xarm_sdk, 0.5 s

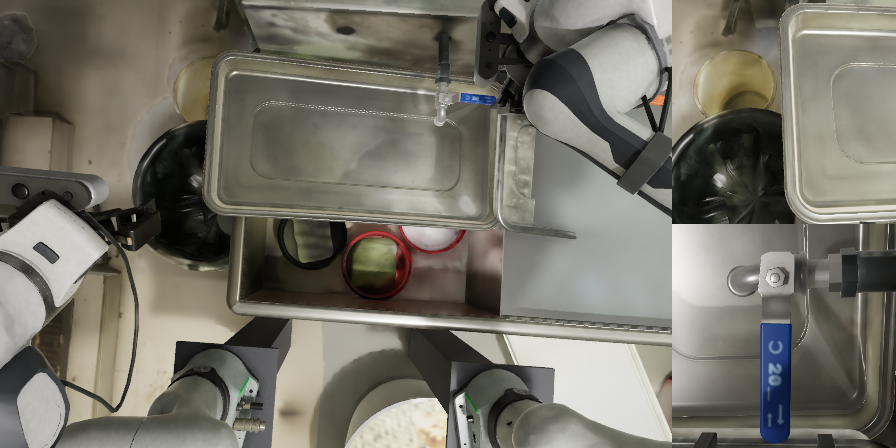R 609 -211 472, -2 0 -100, 100 -2 -2, 48. L 350 356 663, 47 1 -88, -3 -100 -2, 88. Camera 309 61 1222, 5 1 -100, 7 -100 0
right.set_servo_cartesian([609.1, -210.7, 472.0, -178.9, 0.0, 89.1])
right.set_gripper_position(463)
left.set_servo_cartesian([350.4, 356.5, 663.4, -178.4, -28.0, -2.2])
left.set_gripper_position(850)

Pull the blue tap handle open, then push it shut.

right.set_servo_cartesian([610.8, -202.1, 419.7, -179.6, -0.2, 87.3])
right.set_gripper_position(404)
